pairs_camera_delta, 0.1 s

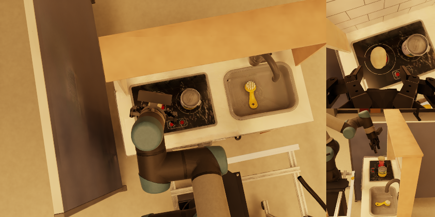R -23 5 1206, 6 -20 98, 99 15 -2, 66. Camera 1415, 0 -14 -99

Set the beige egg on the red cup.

position x=+0 y=-2 z=-4 rotation rx=+0.3 ry=-0.1 rz=+0.1 grip=-1
